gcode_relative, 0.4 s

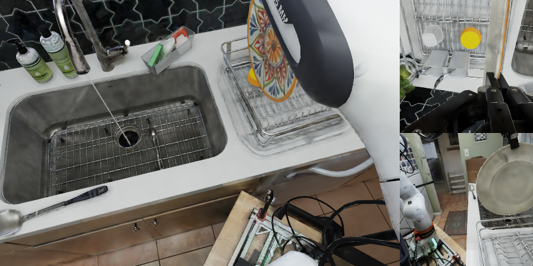R 231 -477 435, 5 -28 -96, 69 70 -17, 4. Camera 136 -2 748, 25 -40 -88, -86 -51 -2

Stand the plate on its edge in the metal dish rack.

G91 G1 X-36.3 Y-18.6 Z-38.5 A-0.1 B0.0 C0.2 S0.4
